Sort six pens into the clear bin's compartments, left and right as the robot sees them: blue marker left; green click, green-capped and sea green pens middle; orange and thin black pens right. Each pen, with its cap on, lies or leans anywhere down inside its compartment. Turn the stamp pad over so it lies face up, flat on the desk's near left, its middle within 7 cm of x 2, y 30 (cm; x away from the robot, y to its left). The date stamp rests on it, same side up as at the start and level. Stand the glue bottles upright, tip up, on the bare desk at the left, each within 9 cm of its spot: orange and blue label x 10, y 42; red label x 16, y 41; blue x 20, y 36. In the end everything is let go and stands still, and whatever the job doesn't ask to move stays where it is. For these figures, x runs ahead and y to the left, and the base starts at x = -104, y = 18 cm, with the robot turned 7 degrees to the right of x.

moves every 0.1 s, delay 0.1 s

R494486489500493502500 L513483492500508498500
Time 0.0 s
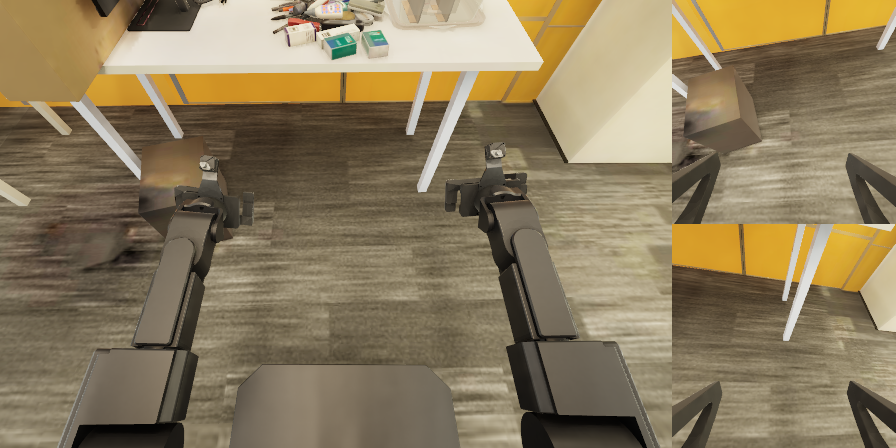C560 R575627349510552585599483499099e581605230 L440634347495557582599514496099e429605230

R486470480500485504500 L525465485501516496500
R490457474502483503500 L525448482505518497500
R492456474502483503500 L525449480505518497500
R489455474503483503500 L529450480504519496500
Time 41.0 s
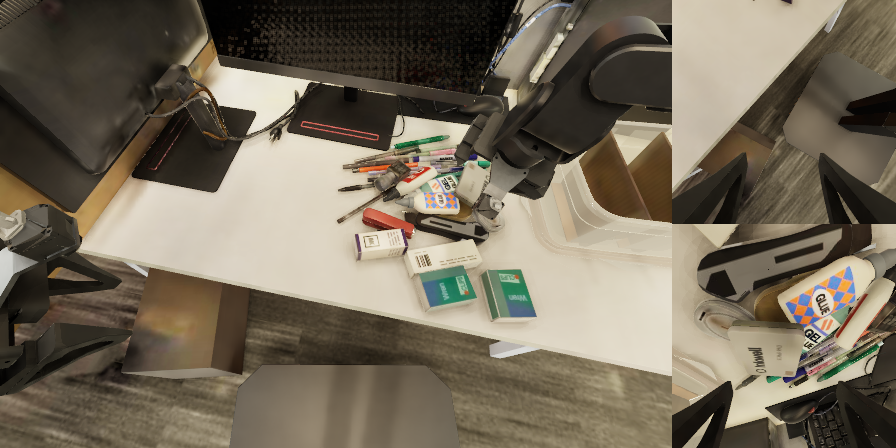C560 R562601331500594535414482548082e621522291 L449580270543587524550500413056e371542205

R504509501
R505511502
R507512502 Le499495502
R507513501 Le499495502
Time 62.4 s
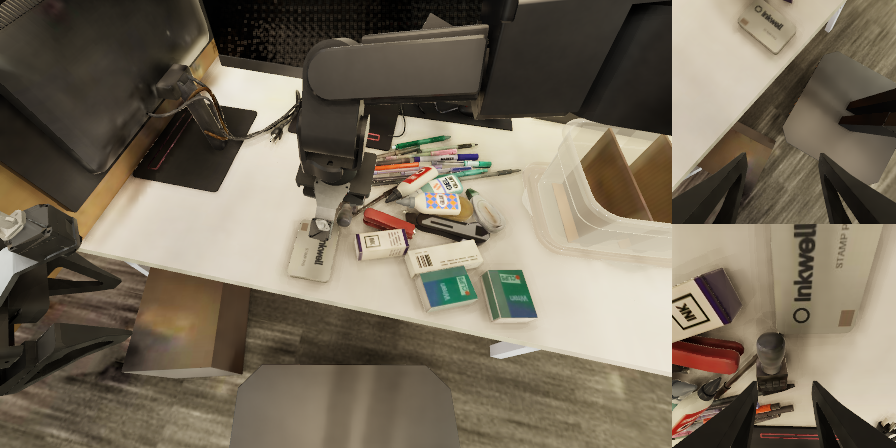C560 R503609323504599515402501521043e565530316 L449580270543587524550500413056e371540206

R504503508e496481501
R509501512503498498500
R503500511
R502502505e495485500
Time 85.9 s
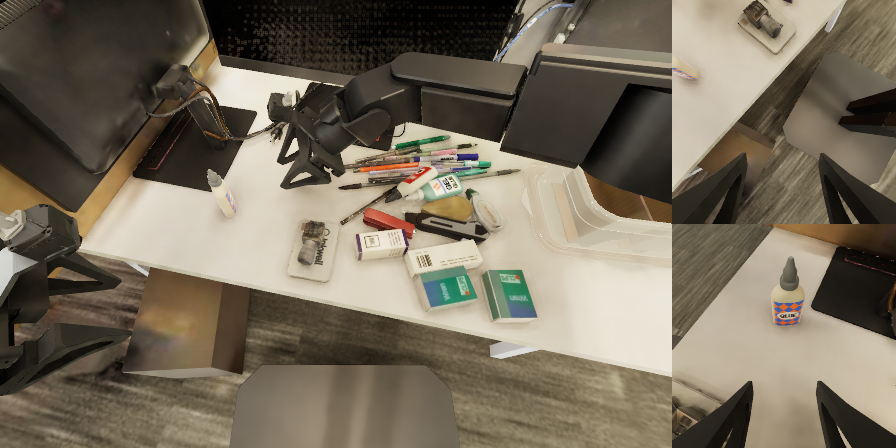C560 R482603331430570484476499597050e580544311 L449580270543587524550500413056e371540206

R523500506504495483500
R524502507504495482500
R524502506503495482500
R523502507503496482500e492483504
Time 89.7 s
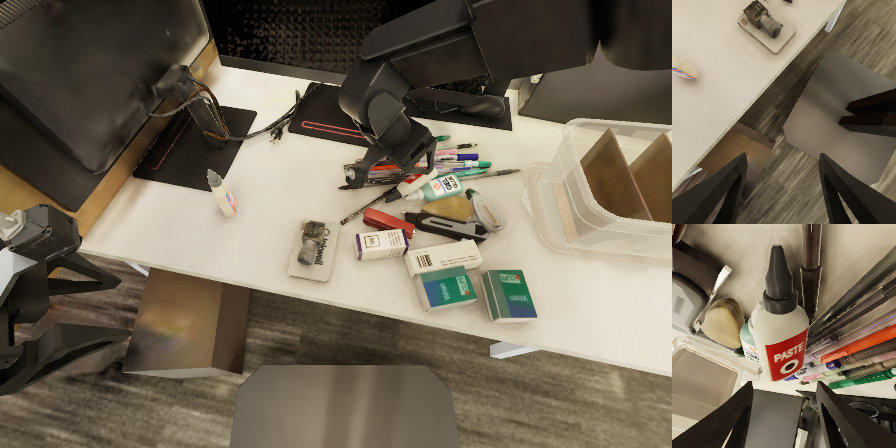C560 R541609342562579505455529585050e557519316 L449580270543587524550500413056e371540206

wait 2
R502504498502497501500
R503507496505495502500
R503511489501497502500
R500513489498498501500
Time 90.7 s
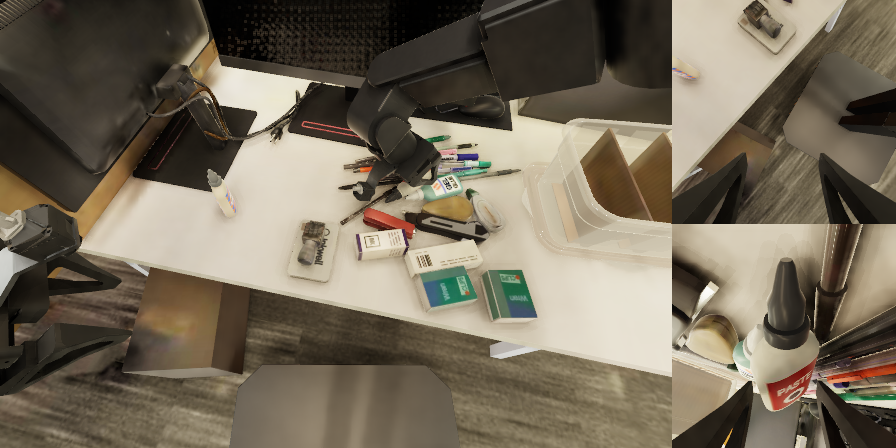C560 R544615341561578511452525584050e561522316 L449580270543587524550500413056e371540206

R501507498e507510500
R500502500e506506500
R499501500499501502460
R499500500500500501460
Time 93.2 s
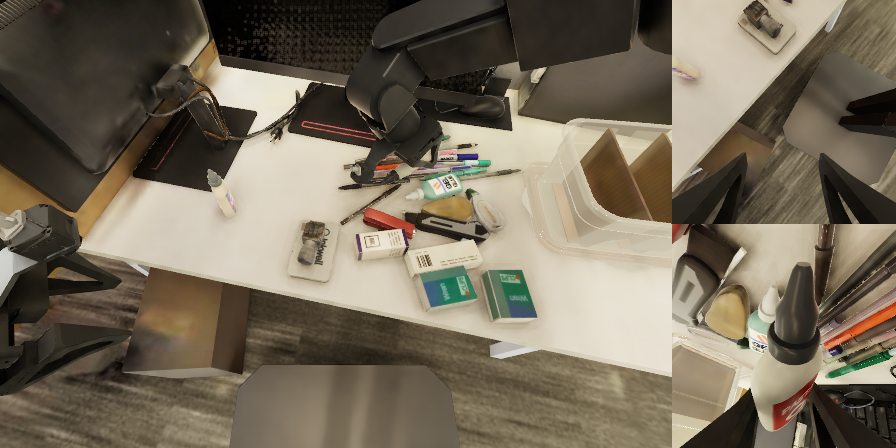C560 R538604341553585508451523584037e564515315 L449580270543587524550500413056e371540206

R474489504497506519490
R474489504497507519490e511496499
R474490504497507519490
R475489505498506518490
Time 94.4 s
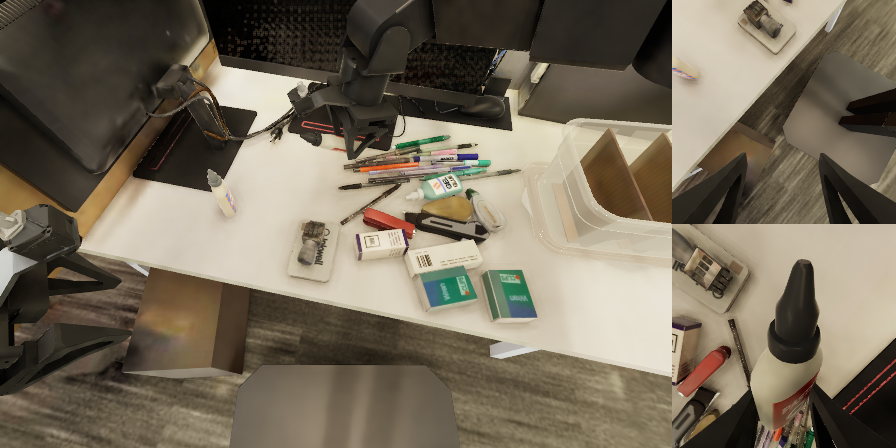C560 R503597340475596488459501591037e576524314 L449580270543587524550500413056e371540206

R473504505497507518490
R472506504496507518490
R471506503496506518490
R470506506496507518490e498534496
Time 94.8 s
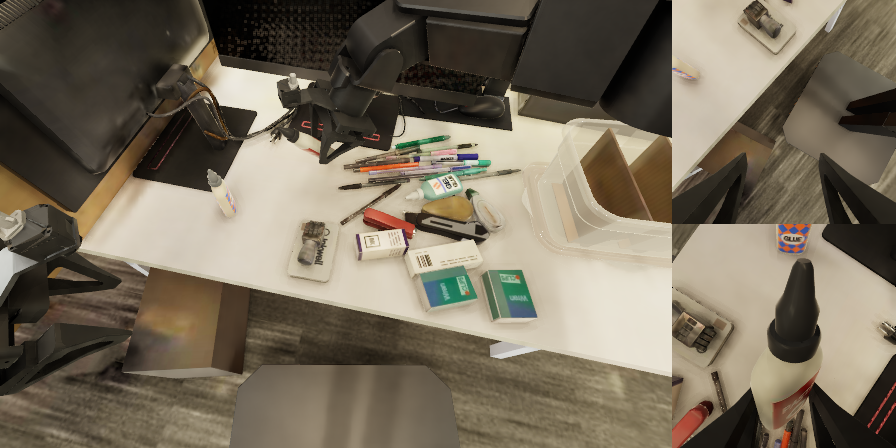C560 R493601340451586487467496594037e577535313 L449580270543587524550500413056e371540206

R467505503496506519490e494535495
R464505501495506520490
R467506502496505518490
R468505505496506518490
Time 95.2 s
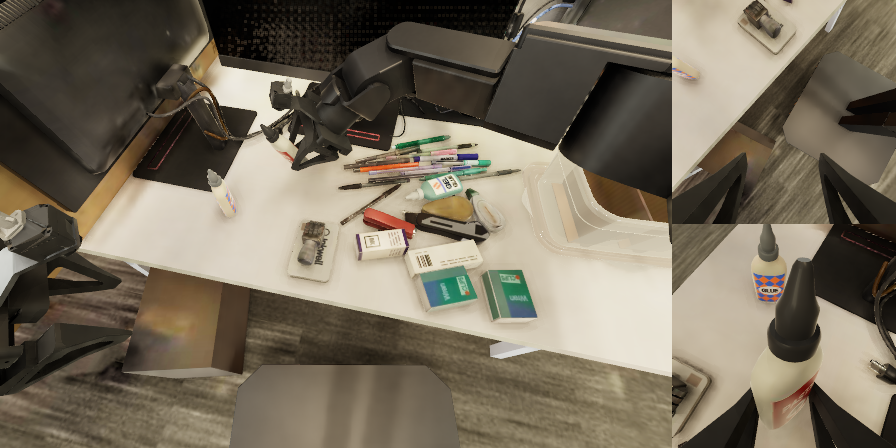C560 R481604340432572486474493596037e575546312 L449580270543587524550500413056e371540206

R468506504495506518490
R469507504495506518490
R468507504495507518490
R469511504496506516490
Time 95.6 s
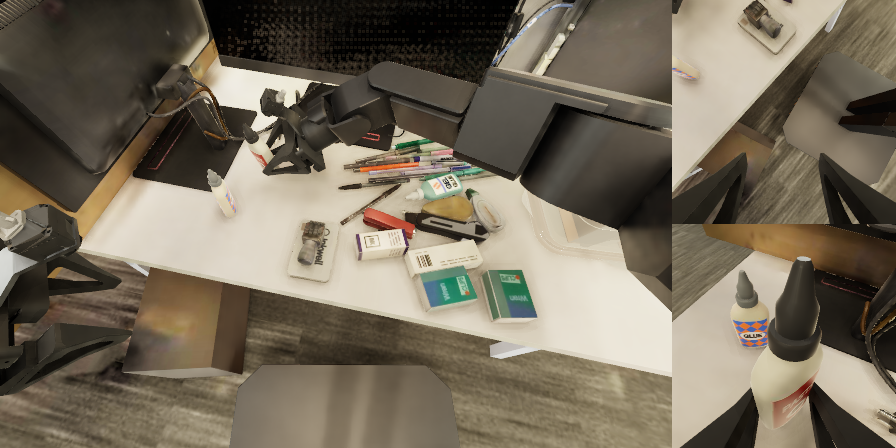C560 R469606340414550488482493598037e569556309 L449580270543587524550500413056e371540206

R470515503496505515490
R476522504497504509490
R482529505498503503490
R492522507
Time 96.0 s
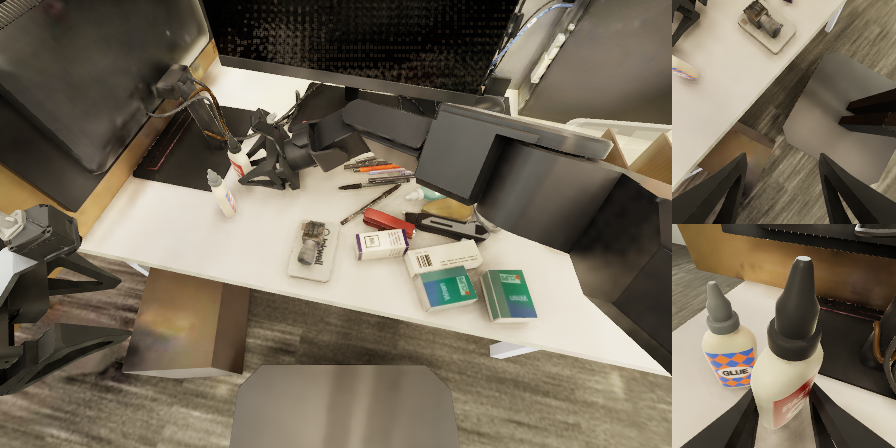C560 R457613340406533490487494599037e559563307 L449580270543587524550500413056e371540206

R498515505499502498490
R501506504
R501502505
R499500503500501500525e500504498
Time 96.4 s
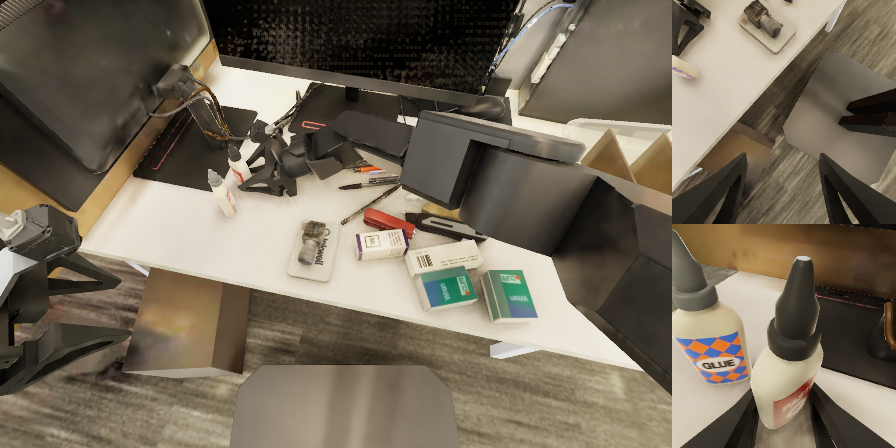C560 R456618341406534491488495599037e554564307 L449580270543587524550500413056e371540206

R499500503500501500525e500504498
R499500502499502501522
R499500502499501501505
R499499501
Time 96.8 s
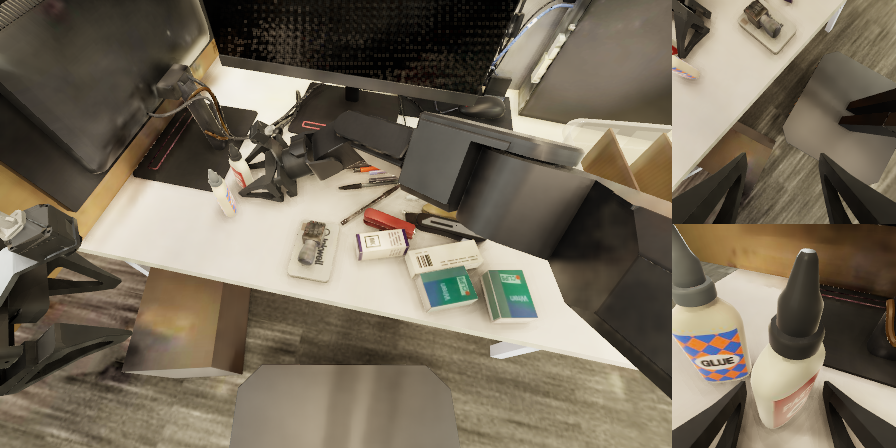C560 R456618341406534491488494599060e554565306 L449580270543587524550500413056e371540206

R499499502
hold
R513495502
R527492502
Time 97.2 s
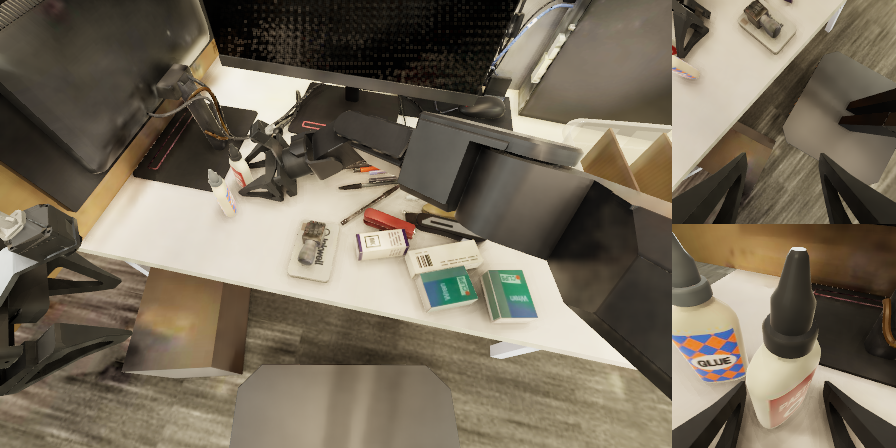C560 R457618341407535491488494599061e557565306 L449580270543587524550500413056e371540206

R537486505501501495500
R539483507502502490500
R530470502503499490500
R525465501504498488500
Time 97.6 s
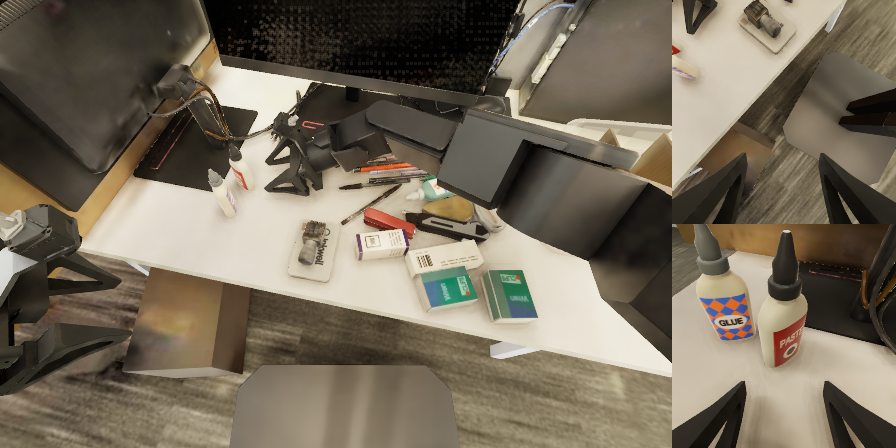C560 R470617342411546493491497600061e568564306 L449580270543587524549500413056e371540206

R513469504505498494500
R505481503503499500500
R502495501
R501496501
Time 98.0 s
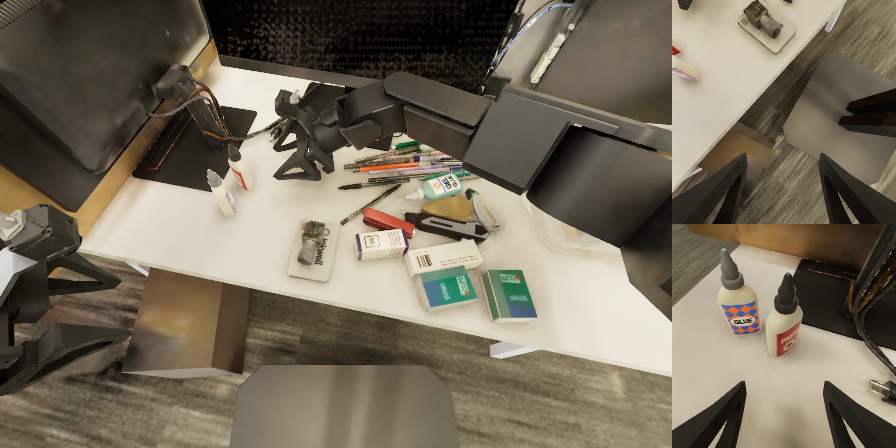C560 R475608342416553493489495599061e575560307 L449580270543587524550500413056e371540206

R502497501
R502497501
R502498501
R502500501
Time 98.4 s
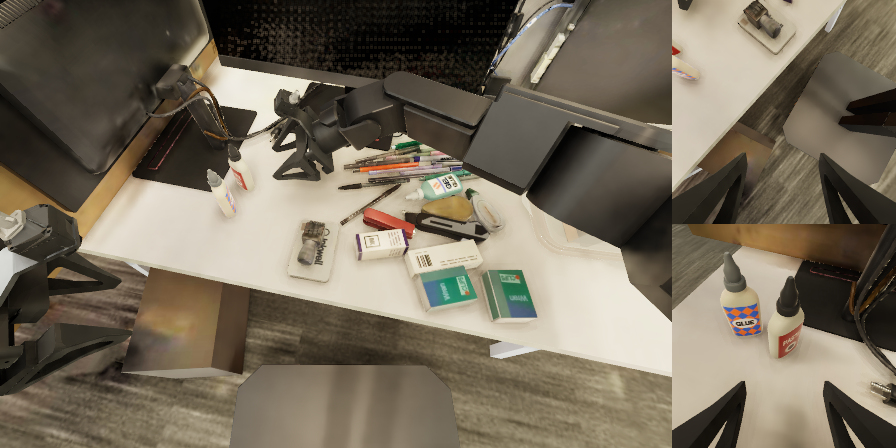C560 R474608342415553493488495599061e575560307 L449580270543587524550500413056e371540206

R502500501
hold
hold
hold
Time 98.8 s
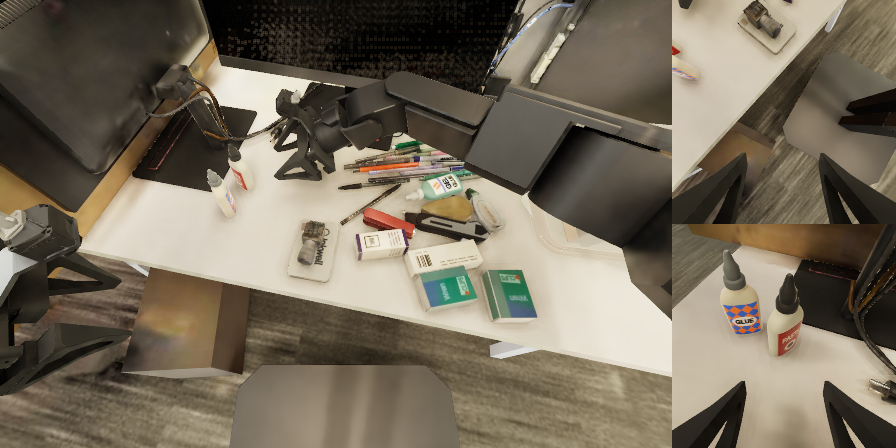C560 R475608342415553493489495599061e576559307 L449580270543587524550500413056e371540206

hold
R515499499502499493488
R531499498503497486488
R525494501503498490493
R524494502503498489500
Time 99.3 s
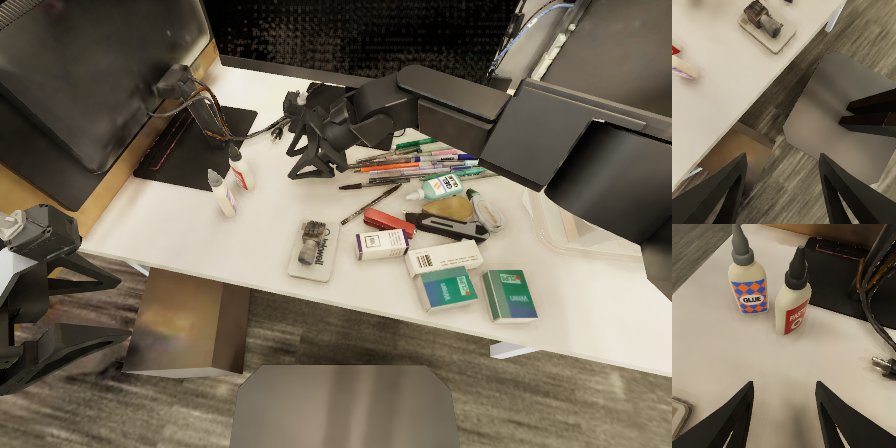C560 R484608343423563494487495599048e581556307 L449580270543587524550500413056e371540206

R527497495503496485500
R520496497503496490500
R525495501503497490500
R531499498503497485500
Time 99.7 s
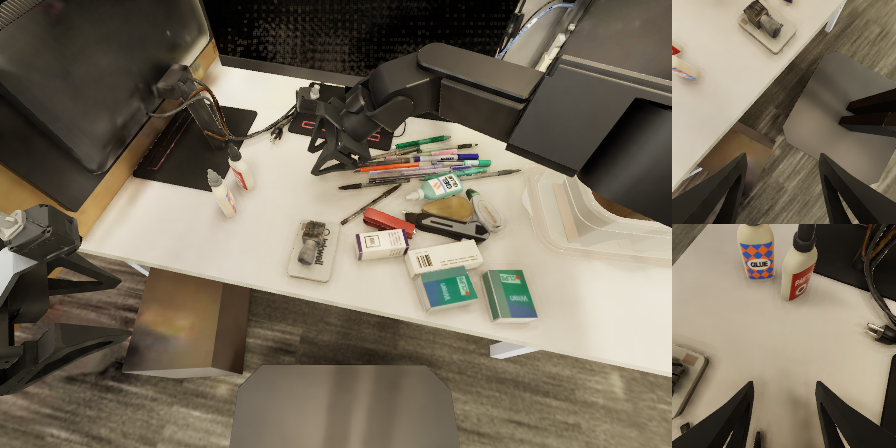C560 R493607341436576492483496598048e586551307 L449580270543587524550500413056e371540206

R523497499503498490500e512490499
R524495500503498490500e512489499
R529496497503496486500
R522495499503497490500
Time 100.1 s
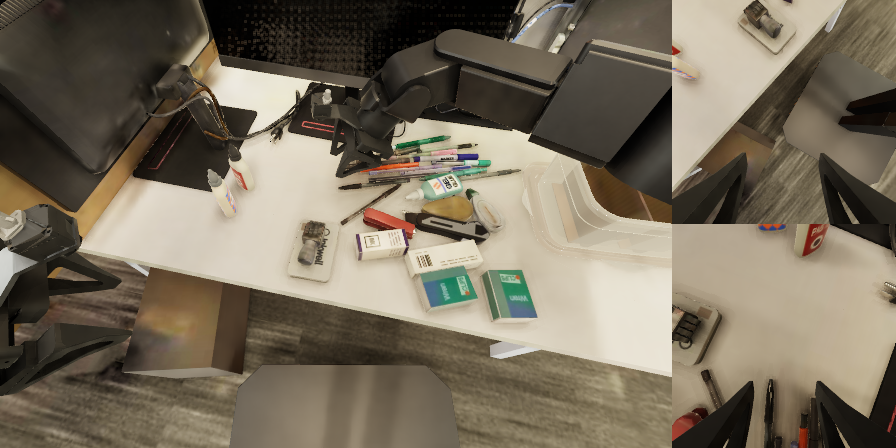C560 R503607340449586492479496598048e590547307 L449580270543587524550500413056e371540206

R525494502503498489500
R531498497502497485500
R523497499503497489500
R524496500503498489500
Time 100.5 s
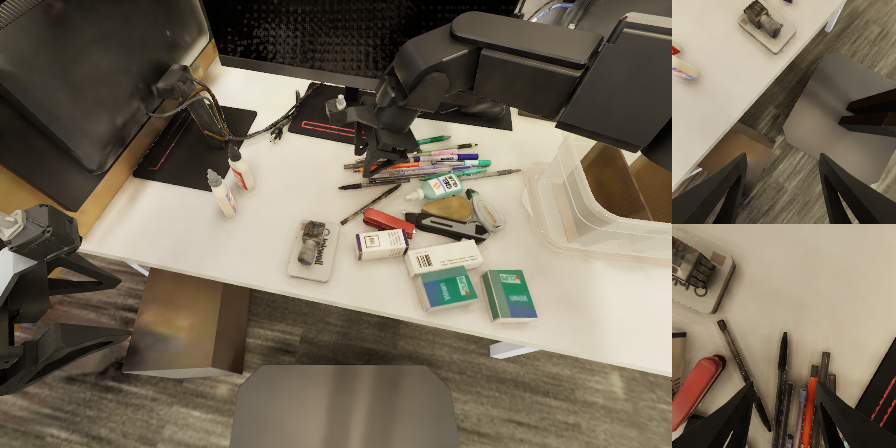C560 R515606340465593494476497597048e593541307 L449580270543587524550500413056e371540206

R530498497503496485500
R523497499502497490500
R525496501502498489500
R532498498503497484500
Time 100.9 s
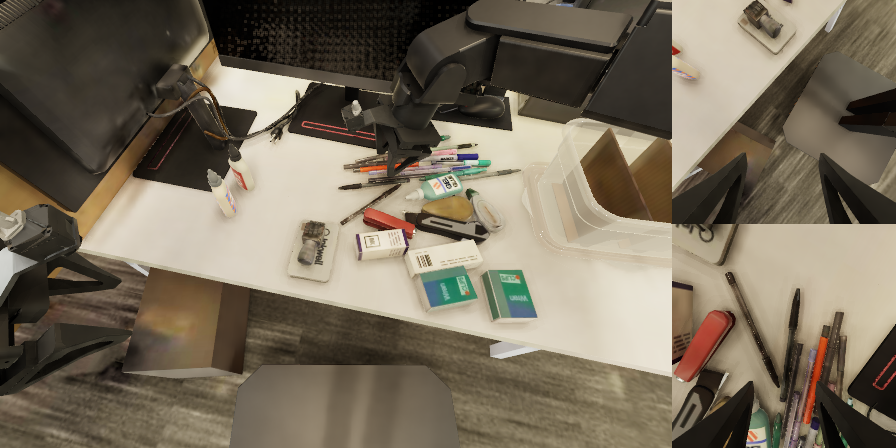C560 R526605339484599495472500596048e597535307 L449580270543587524550500413056e371540206

R523497499503498490500e506491498
R524496499502498490500e506490498
R531497498502497485500
R523496500502497489500
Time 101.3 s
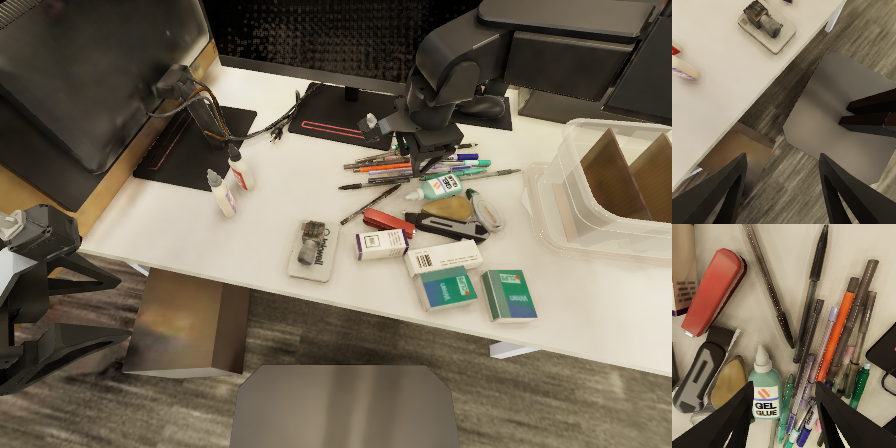C560 R538604338503600498468503595048e599531306 L449580270543587524550500413056e371540206

R521498500502498491500
R523502498502498489500
R523502498502498490500e497479502
R514500500502499494500e495477503
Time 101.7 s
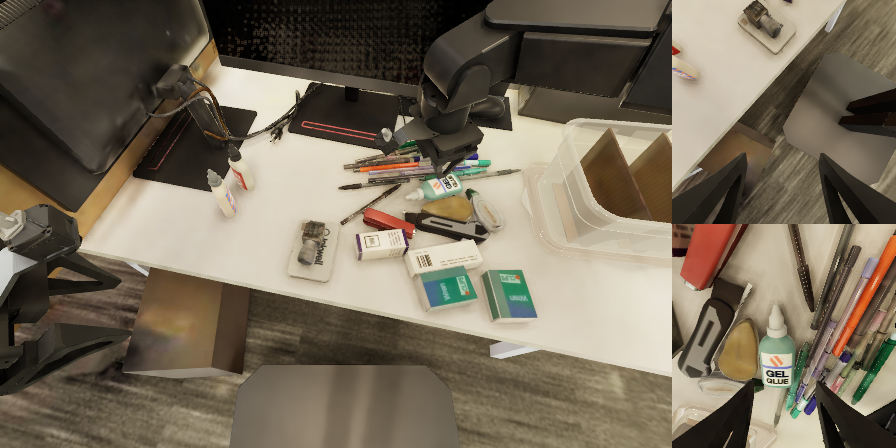C560 R546605336515599499467506594048e599527306 L449580270543587524550500413056e371540206

R508502503502498495500
R502509501
R503513500
R502513499
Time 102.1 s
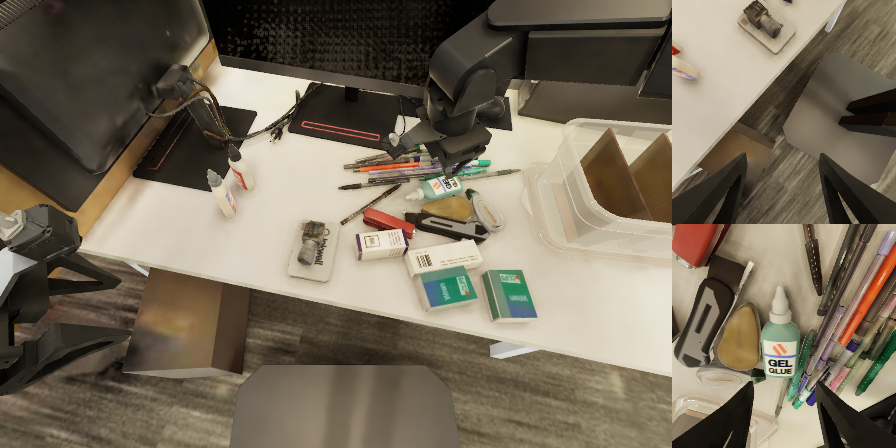C560 R548605338518598503466504594048e599523307 L449580270543587524550500413056e371540206

R502514498e493501503
R501512500500500498500e492499504
R503510502501499496500
R499507504
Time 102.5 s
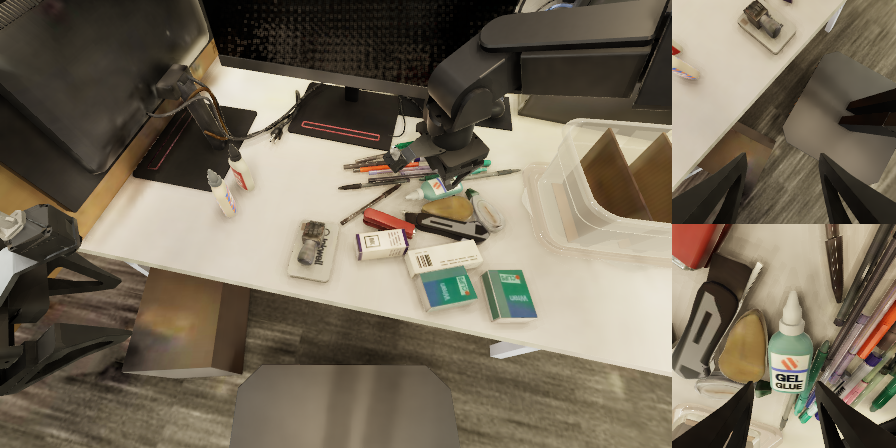C560 R550610336519598501466506594048e598524307 L449580270543587524550500413056e371540206

R499505503
R499503502
R499503501
R499503501
R499503501
R499503501
R498503501
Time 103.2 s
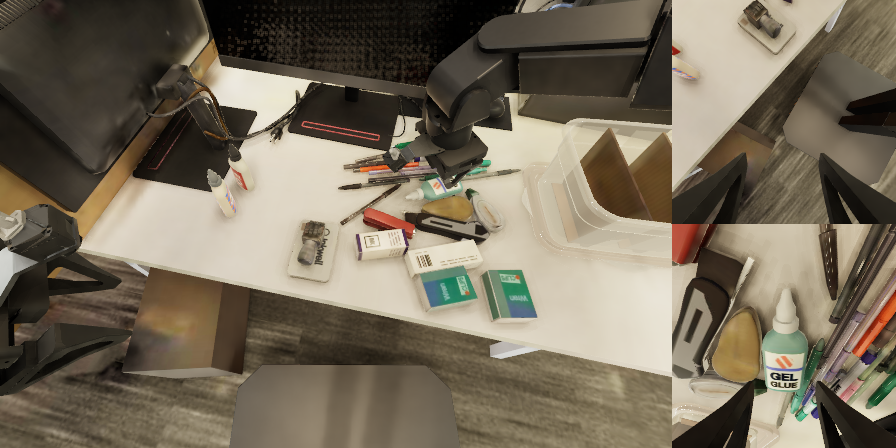C560 R550610337520598502466505594048e597524307 L449580270543587524550500413056e371540206

R499502500
hold
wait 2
R501505499497501500500
R502509498494502499500
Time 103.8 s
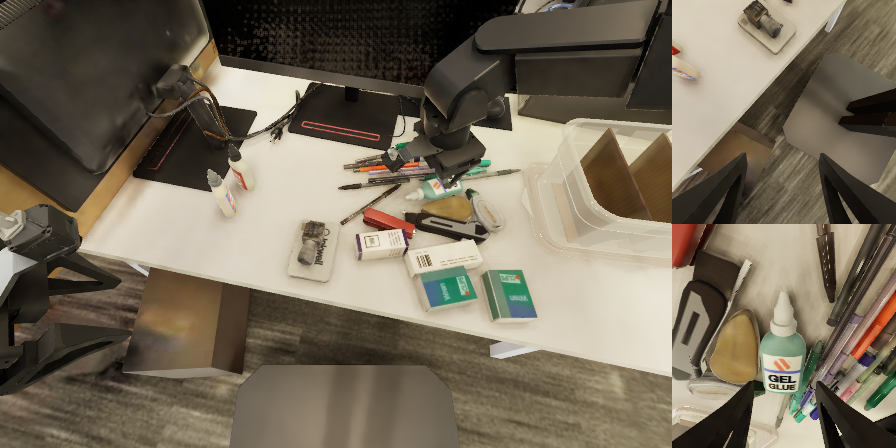C560 R549611337520598502466505594048e597525308 L449580270543587524550500413056e371540206

R502512498495502499500
R501512499
R502510499
R501509499
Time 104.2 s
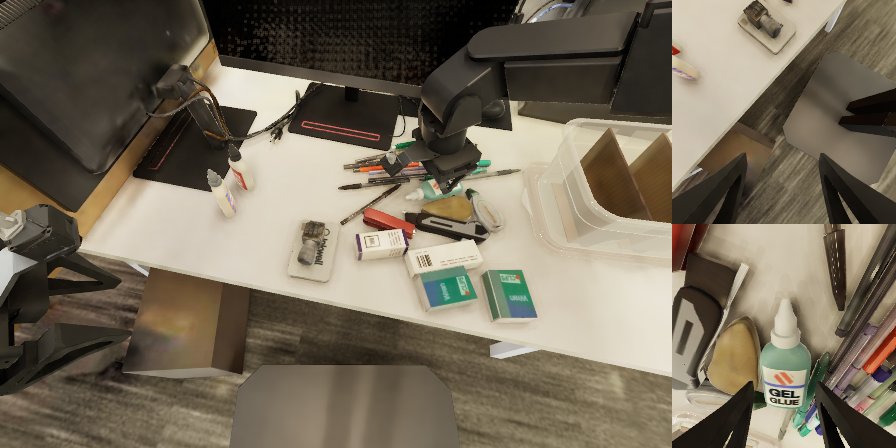C560 R550616337520598497467510594048e595527308 L449580270543587524550500413056e371540206

R500509499
R499509498
R499506498
R499503498
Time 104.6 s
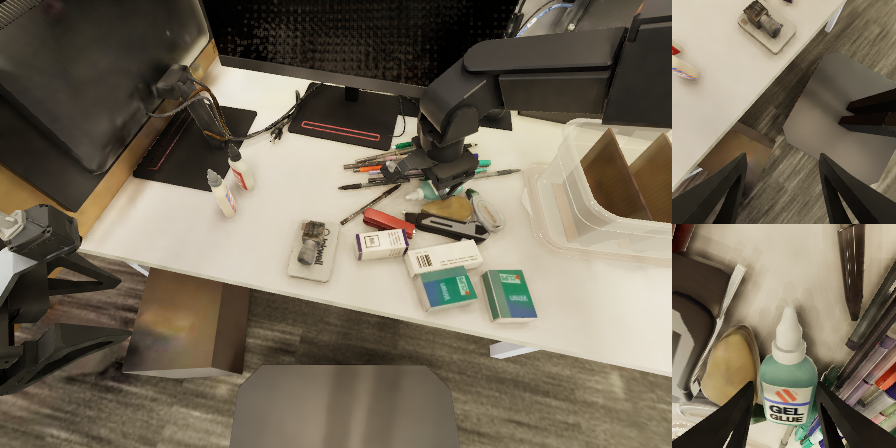C560 R550618336521598496467510594048e594529308 L449580270543587524550500413056e371540206

R499503498500500500495
R499503498500500500495
R499503497
R499503497
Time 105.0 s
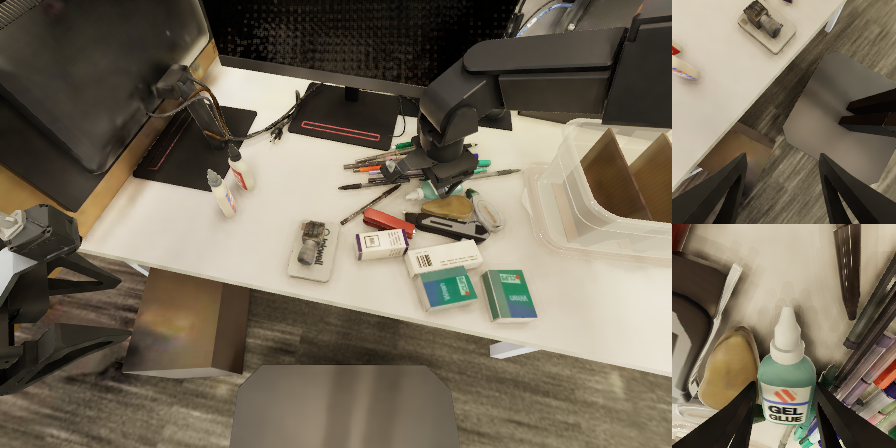C560 R550618337521598497468510594044e594529308 L449580270543587524550500413056e371540206

R499503497
R499503497
R499503497499500500460
R500503497499500500460
R500503496499500500460
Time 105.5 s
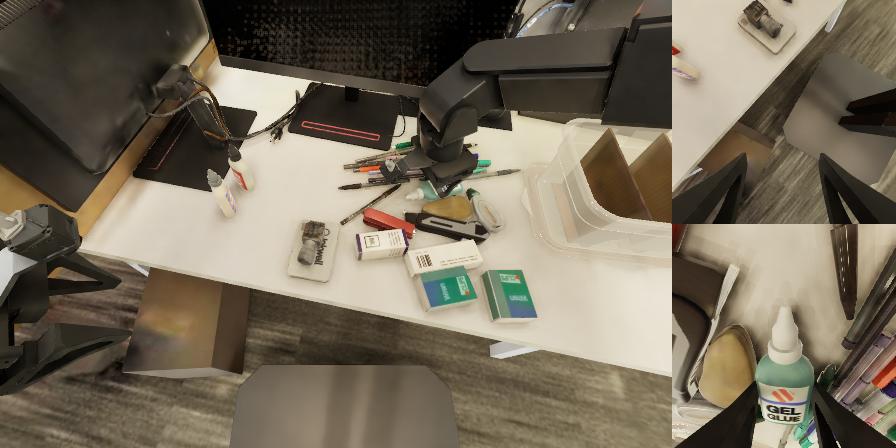C560 R550619337521598497468509594041e594529308 L449580270543587524550500413056e371540206

R500503497499500500460
R500503497499500500460
R500494501
R499486505
R499469507
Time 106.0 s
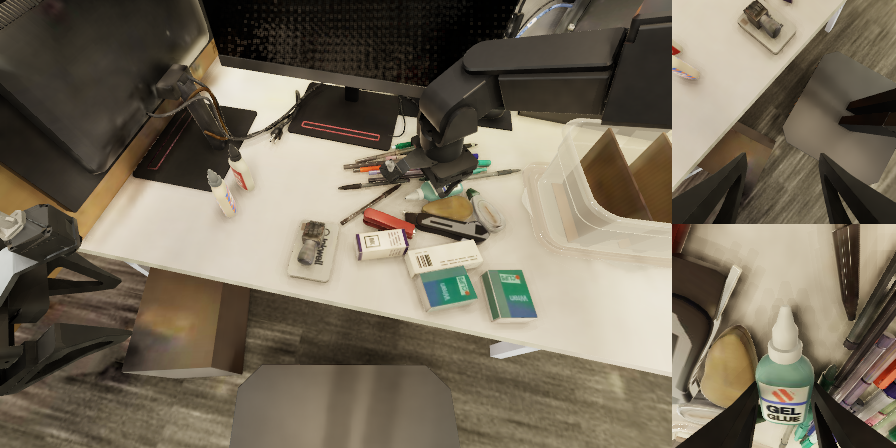C560 R550618336521598496468511594040e594528308 L449580270543587524550500413056e371540206

R500452510
R501458514505499501490
R502476511504499501490
R504491505
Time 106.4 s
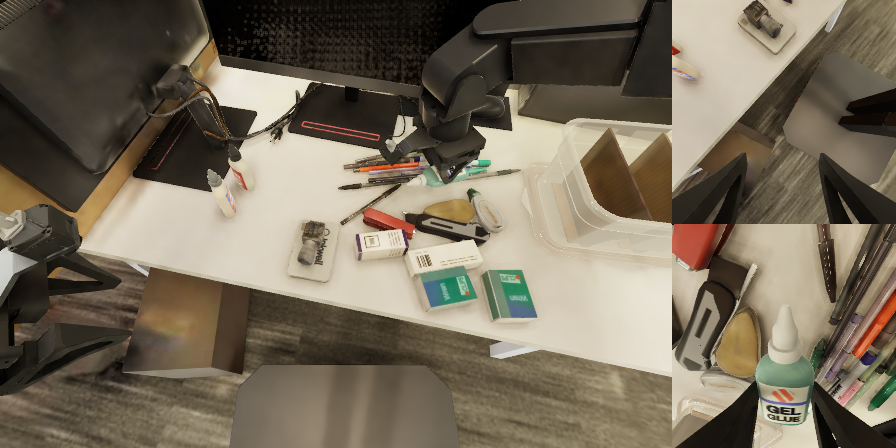C560 R549608337521598496467511594040e594522309 L449580270543587524550500413056e371540206

R502492504
R502492504
R502492505
R502494503
R502495503
R501495503
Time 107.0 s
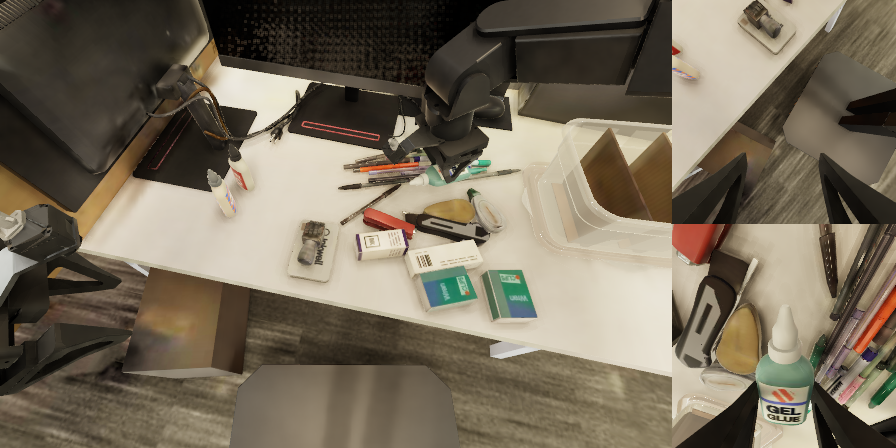C560 R550608337521598495467511594040e595522308 L449580270543587524550500413056e371540206

R500496503
R500498502
hold
hold
